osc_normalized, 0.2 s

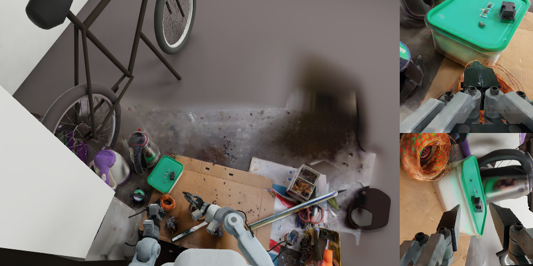R 421 117 113, 53 80 -28, 29 14 95, 35. L 403 252 87, 86 0 -50, 4 -100 8, 0. Camera 65 15 1439, 48 2 -88, 3 -100 -1

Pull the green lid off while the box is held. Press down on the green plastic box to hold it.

[0.064, 0.224, -0.064, -0.102, -0.139, 0.143, 0.49, 0.001, 0.002, 0.002, 0.000, 0.000, 0.000, 1.00]
